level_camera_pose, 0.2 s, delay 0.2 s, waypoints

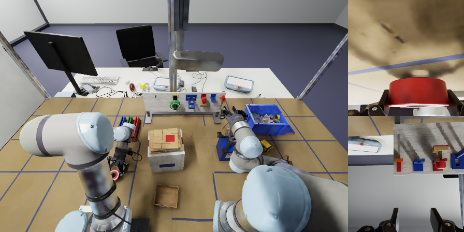R 302 578 595, 3 25 97, -100 0 3, 46. L -362 896 346, -28 61 -74, 94 1 -34, 73. Camera 926, 0 73 68, 100 0 0
R575644399503525597400500503046 L410724337472561426594501466073

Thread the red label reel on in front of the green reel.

R575644399503526597400500503046 L418706355484577439597502477033
